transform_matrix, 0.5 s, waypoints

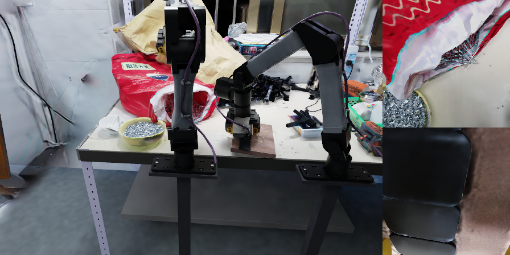R 216 28 33, 22 -11 -97, 13 99 -8, 70. L 275 273 313, 46 1 -89, 0 -100 -1, 93. Camera -678 155 521, 88 7 -47, 8 -100 0
right matrix: -0.967 0.132 0.216 0.216 0.111 0.988 -0.111 0.028 -0.228 -0.083 -0.970 0.033; gripper: 0.070
left matrix: 0.887 -0.004 0.461 0.275 -0.009 -1.000 0.008 0.273 0.461 -0.011 -0.887 0.313; gripper: 0.093

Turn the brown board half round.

right matrix: -0.940 0.122 0.319 0.232 0.081 0.987 -0.140 0.026 -0.332 -0.106 -0.937 0.024; gripper: 0.030
